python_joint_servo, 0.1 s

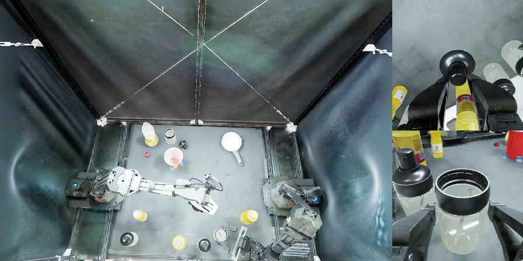R joints 63 27 38 90 -81 -25, -198 -128 84, 38 91 -16, 92 -38 2, 61. L joints -9 31 -38 0 97 -67, -82 -15 197, 1 1 -100, -54 -84 -1, 22. Camera -221 8 1250, 44 -1 -90, 3 -100 2
right.servo_j([1.097, 0.478, 0.663, 1.572, -1.416, -0.443])
right.gripper.move(0.061)
left.servo_j([-0.149, 0.543, -0.657, 0.001, 1.698, -1.171])
left.gripper.move(0.022)

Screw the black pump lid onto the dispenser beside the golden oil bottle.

right.servo_j([0.985, 0.481, 0.641, 1.515, -1.403, -0.451])
right.gripper.move(0.047)
left.gripper.move(0.000)
